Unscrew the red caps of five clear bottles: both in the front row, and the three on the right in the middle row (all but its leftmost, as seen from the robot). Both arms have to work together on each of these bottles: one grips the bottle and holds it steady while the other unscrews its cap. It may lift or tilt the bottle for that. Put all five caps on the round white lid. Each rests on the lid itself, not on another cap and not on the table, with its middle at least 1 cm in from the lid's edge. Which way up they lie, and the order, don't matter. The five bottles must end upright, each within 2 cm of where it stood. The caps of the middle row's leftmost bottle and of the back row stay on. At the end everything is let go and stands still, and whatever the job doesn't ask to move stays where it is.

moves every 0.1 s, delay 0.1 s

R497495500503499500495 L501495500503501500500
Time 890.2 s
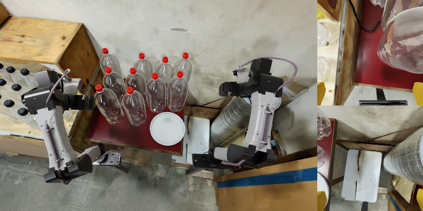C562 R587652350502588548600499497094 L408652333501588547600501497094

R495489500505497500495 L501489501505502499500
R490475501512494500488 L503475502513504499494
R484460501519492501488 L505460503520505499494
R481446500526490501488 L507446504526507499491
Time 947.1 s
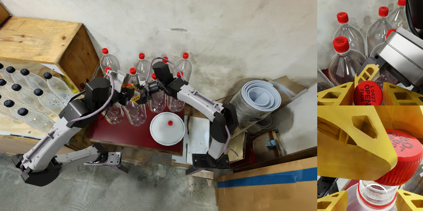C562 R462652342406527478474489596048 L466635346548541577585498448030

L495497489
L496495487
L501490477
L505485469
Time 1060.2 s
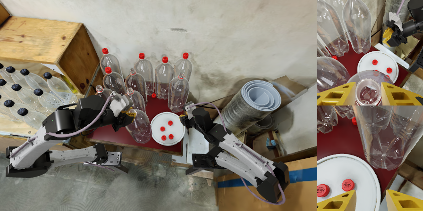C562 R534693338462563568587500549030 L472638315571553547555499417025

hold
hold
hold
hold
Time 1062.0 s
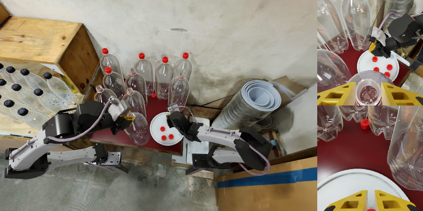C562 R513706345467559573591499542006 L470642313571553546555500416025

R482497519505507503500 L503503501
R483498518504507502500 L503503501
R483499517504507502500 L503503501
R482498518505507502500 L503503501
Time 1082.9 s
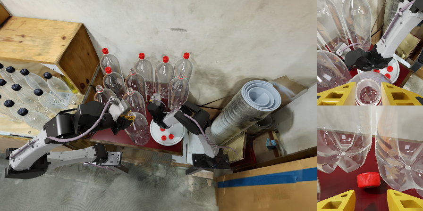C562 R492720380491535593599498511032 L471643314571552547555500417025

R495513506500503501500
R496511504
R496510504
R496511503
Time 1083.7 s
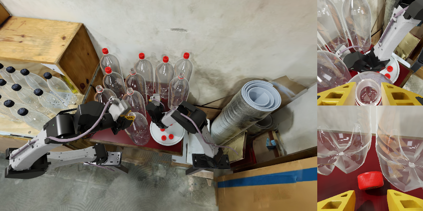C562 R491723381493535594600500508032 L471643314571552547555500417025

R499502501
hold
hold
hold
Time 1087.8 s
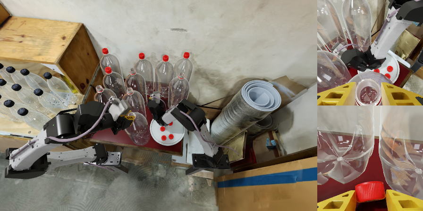C562 R491724386488534593599500512030 L471643314571552547555500417025

R502498483498490499500
R502498483498490498500
R501498483499490499500
R501498486499492499500
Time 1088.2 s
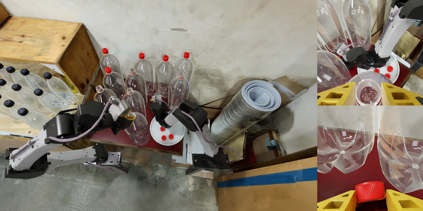C562 R492724383482534592598500519030 L471643314571552547555500417025

R500498488499494499500
R500497490498495499500
R500498492498496499500
R500497493499497499500
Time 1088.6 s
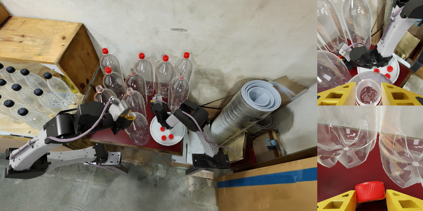C562 R492724381478534592597499523030 L471643314571552547555500417025

R499497493
R500498493
R499497494
R499497496
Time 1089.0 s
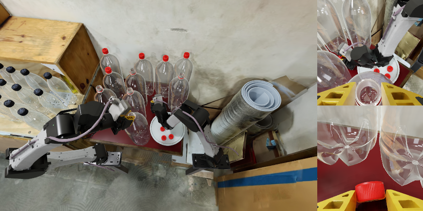C562 R493724380477535591597499525030 L471643314571552547555500417025

R499497498
R499498500
R499498501
R499498501
R499497501
R499498501
R500498501
R499498501
R499498501
R499498501
R499498501
R499496501
R499494501501500502500
R498488502502500503500
R497483502502500504500
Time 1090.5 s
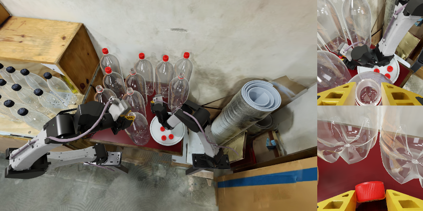C562 R493723380476535590597499526030 L471643314571552547555500417025

R496478498502499504500
R496477494500499503500
R500479483495498501500
R503483472491497499500
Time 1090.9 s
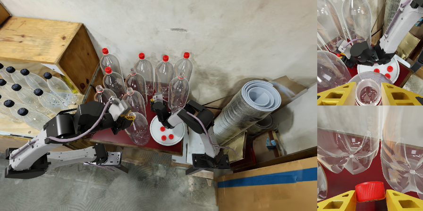C562 R492717379475535590596500526030 L471643314571552547555500417025

R505482465488496498500
R506482462486495498500
R510485462484493499500
R512488463484491499500
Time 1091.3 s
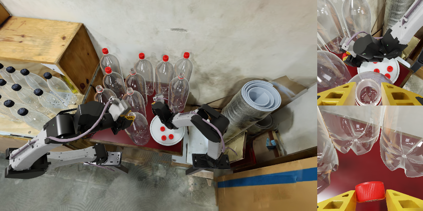C562 R496712368475551582595495532030 L471643314571552547555500417025

R514493464483488498500
R514497464482486497500
R514499463482484496500
R515499464482484495500
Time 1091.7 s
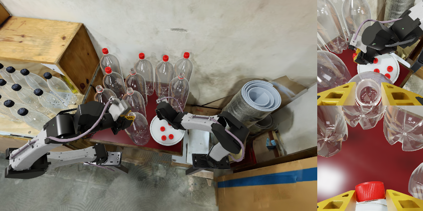C562 R502708354469568567590497544030 L471643314571552547555500417025

R517500467482484493500
R517501469483485492500
R515500476484486492500
R513496482484487492500
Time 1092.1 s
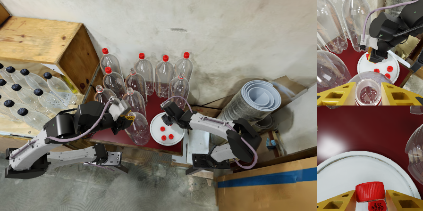C562 R512710341472585545582498557030 L471643314571552547555500417025

R512493487485488492500
R511492489486489492500
R512495488486489491500
R513498488486489489500
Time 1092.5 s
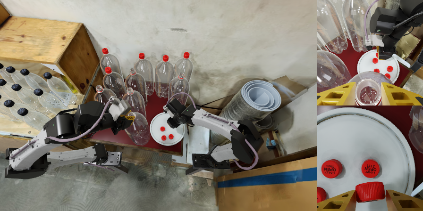C562 R520710333482595524576498565030 L471643314571552547555500417025

R514503489486489488500
R514506490486490488500
R510512494490492491500
R505518498493494494500
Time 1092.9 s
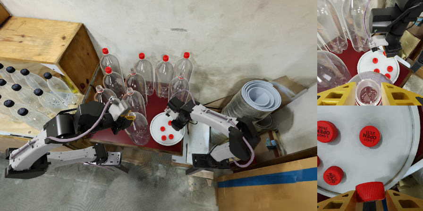C562 R528710327494600507569499573030 L471643314571552547555500417025

R502524501495497496500
R502531500496499497500
R502531499497500498500
R504529496496500497500
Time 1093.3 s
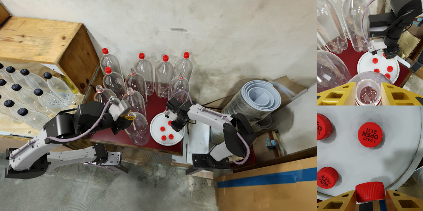C562 R528716328497600505566499575030 L471643314571552547555500417025

R504522497496500497500
R503517498497500497500
R503513498497500498500
R502512498497500498500
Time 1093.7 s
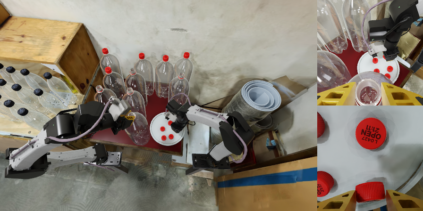C562 R528719327498600504566499576030 L471643314571552547555500417025

R503512498497500498500
R503511498497500498500
R503511498497500498500
R502509498
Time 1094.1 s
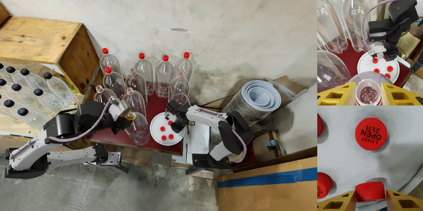C562 R528721327498600503565499576030 L471643314571552547555500417025

R501505499
hold
hold
hold
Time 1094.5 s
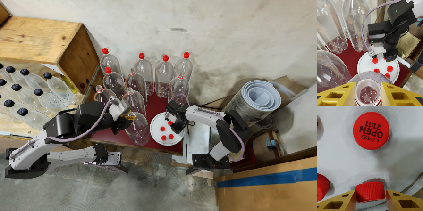C562 R529722327499600501565500576030 L471643314571552547555500417025

hold
R500500500500500500514 L501499500
R500500500500500500514
R500499500500500500510 L500496500
L500494500
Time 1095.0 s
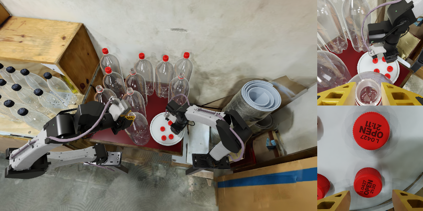C562 R529722327499600501565500576042 L471643314571552547555500417025

R499497501501500501500 L501490500
R499494502502500502500 L500487500
R497486503504500504500 L501484500
R496478505506500506500 L502481499
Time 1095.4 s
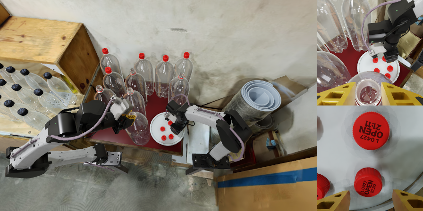C562 R529722327499600501565500576043 L472643314570554547556500417025

R496467504505501505500 L506478500
R498460502503501503500 L508475501502501497500
R499457504503502503500 L511473502502501496500
R496455510506504506500 L513470503503501494500
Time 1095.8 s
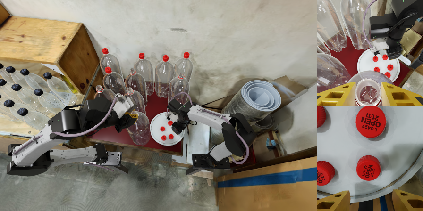C562 R530716326499600501565500576043 L474642315568557546556500417025

R499459512511507511500 L514469503503501493500
R500465513515509515500 L516467503504501492500
R504469511517511516500 L517466506504500492500
R507476507516511516500 L517464510504500491500
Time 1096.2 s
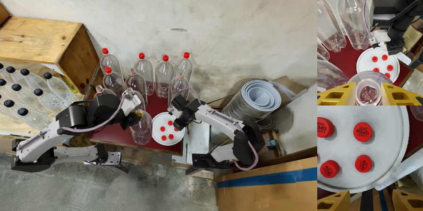C562 R530706329489599512570499572043 L479642317566561545555501417025

R510481505515512514500 L518463513505500490500
R510481506515512514500 L519463515505501489500
R510480506516512514500 L519463517505501489500
R511480507516512513500 L519464518505502490500
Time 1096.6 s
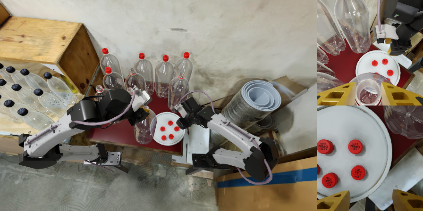C562 R533700331475592531577499564043 L486642322564562545557501418025

R511481507516512512500 L519464519506503490500
R511482507516512511500 L518464520507503490500
R510486506513510508500 L516463522507503490500
R510489505509509505500 L514462523508503490500
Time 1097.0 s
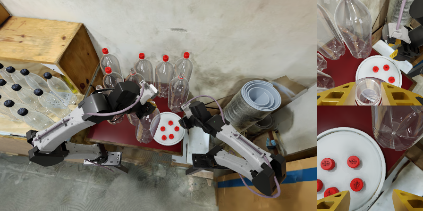C562 R534695333465580549582501557043 L493642328564563544558499418025

R508493504505507502500 L512462525508503490500
R506495503504505501500 L511461526509504490500
R504495503503504501500 L508459526510504490500
R504494503503504501500 L507459526511504491500
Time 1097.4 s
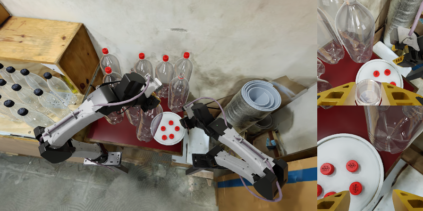C562 R535695334465577553584501555043 L497643336565564542557495418026

R504494503503504501500 L504458526512503491500
R503495503502503501500 L502457526513503491500
R502497502 L500457526513503491500
L499456526514503492500
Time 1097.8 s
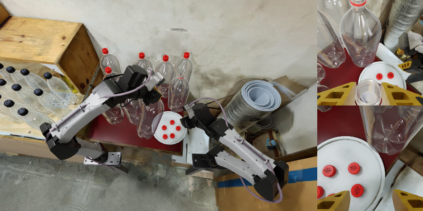C562 R536693334466576555585500552043 L498644344565564540557493418025

L499456523514503492500
L499456521514503492500
L499456515514503492500
L499456513514502492500
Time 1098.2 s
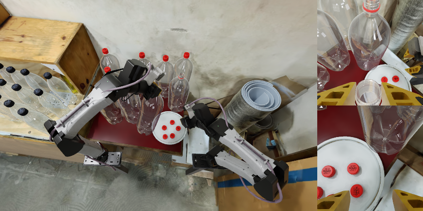C562 R536693334466576555586500552043 L498644350565564540558492419025

L499456509514502493500
L499456508514502493500
L499456506514502493500
L498455505514502492500
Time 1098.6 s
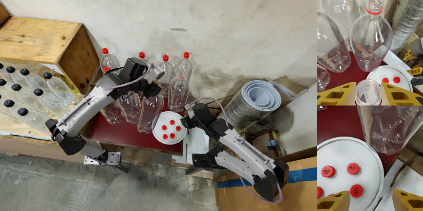C562 R536693334466576556586500552043 L498644352565564540557493418025

L498455505514501492500
L498456505514501492500
L498460503512501493500
L497469501509501495500
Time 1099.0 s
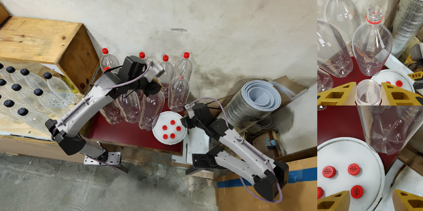C562 R536693334466576556586500552043 L499640353568560543556496417025

L496480499505500497500
L497487498503500498500
L498492498
L499496499
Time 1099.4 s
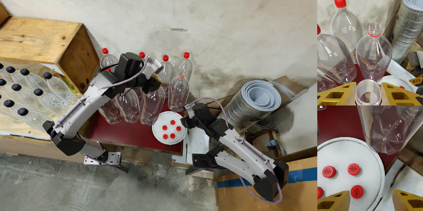C562 R536693334466576556586500552043 L498634353570555546555499417025

hold
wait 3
L500501500500499499500
L500501500501500498500
L499502500501500497500
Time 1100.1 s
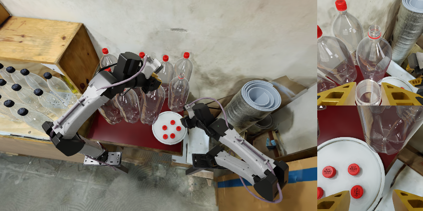C562 R536693334466576556586500552043 L498632353571553547555500417025

L498507499501500496500
L499511500500500496500
L500513500500500496500
L501514499499501496500
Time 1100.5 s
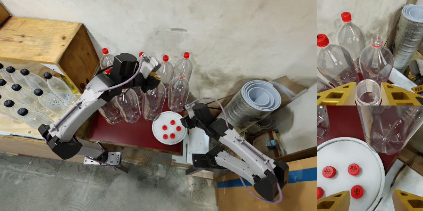C562 R536693334466576556586500552043 L498629354573545551556502417025

L501513498499501495500
L501513498499501495500
L501513498499502495500
L501513498499502495500
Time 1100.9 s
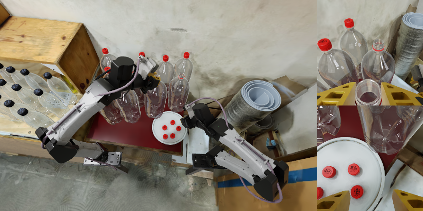C562 R536693334466576556586500552043 L497629355576538553557502418025

L501513498499502496500
L502514497498502497500
L502513497497502498500
L503513498497502499500
